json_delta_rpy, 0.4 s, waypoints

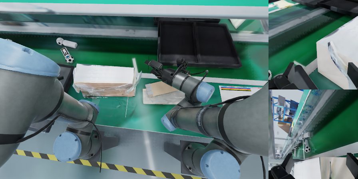R 430 -9 202, 56 76 -32, -1 -38 -93, 88. L 362 486 197, 68 -55 -48, -66 -75 -7, 87. Camera 73 -6 758, 36 10 -93, 11 -99 -6

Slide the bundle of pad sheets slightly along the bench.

{"done": true}
